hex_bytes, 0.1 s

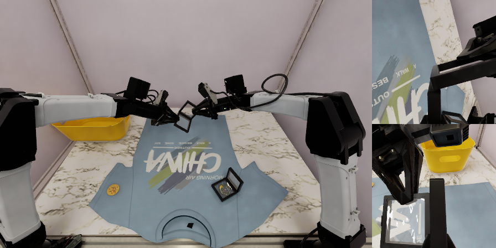R 43 366 527, -95 30 6, 7 2 100, 10. L -38 382 493, 84 48 25, 54 -79 -29, 9. Camera 561, 1 64 77, 100 -1 0

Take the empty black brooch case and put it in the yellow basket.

7FC8057FF8008008008917F98098067F97F8806F44
